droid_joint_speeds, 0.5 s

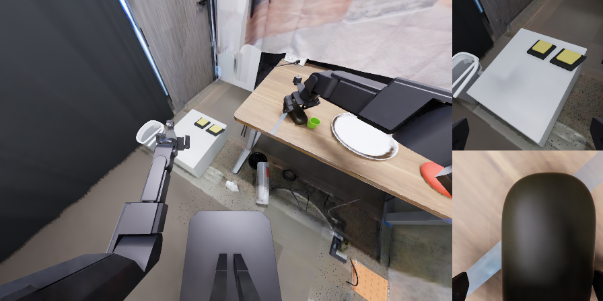R joints -64 36 75 -56 -75 -5 65, 704 -306 33, 21 6 -98, 24 -97 -1, 99. L joints 5 -9 0 85 0 1 -34, 601 279 -52, 83 11 -54, 2 -99 -16, 99. Torso joints 40. Base. Camera 218 23 471, 50 0 -87, 0 -100 0

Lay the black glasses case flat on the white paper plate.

[0.02, 0.00, 0.00, 0.03, 0.02, 0.00, 0.00, 0.00, 0.00, 0.00, 0.00, 0.00, 0.00, 0.00, 0.00, 0.01, 0.000, 0.000, 0.000, 0.000]
